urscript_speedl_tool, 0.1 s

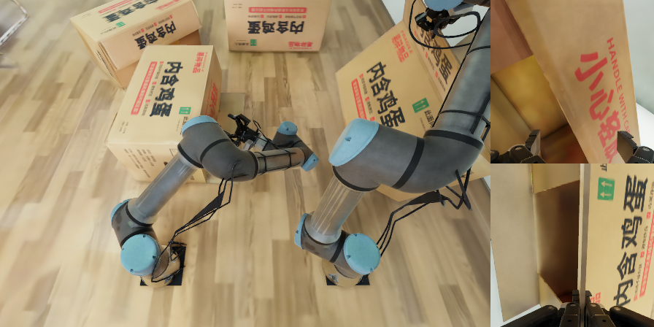R 568 445 743, 38 90 21, -92 37 7, 5. L -112 878 775, -85 -19 50, 38 -87 32, 87. Camera 1037, -2 85 53, 100 2 0

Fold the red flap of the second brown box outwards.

speedl(in_tool([0.000, 0.000, 0.000, 0.00, 0.00, 0.00]), a=5) # right
rq_move(254) # right
speedl(in_tool([0.000, 0.000, 0.000, 0.00, 0.00, 0.00]), a=5) # left
rq_move(0) # left
